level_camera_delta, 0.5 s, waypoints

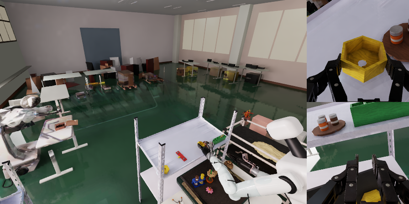R 787 1147 1172, -51 7 86, 85 20 49, 22. L 507 1072 1235, -5 27 96, 91 40 -7, 66. Camera 1421, 0 42 91, 100 0 0

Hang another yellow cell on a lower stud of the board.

R501500501500500500499 L548481461500548583459
